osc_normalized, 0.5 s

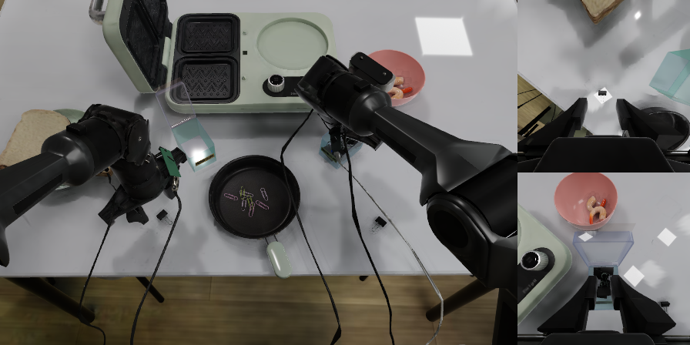R 430 -157 76, 30 -36 -88, -74 -67 2, 19. L 290 184 56, -1 1 -100, 75 -66 -1, 44. Camera 17 10 680, 47 0 -88, -1 -100 0

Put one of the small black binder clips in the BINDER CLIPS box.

[-0.125, -0.040, 0.150, 0.080, 0.035, 0.040, 0.65, 0.000, 0.000, 0.000, 0.000, 0.000, 0.000, -0.08]
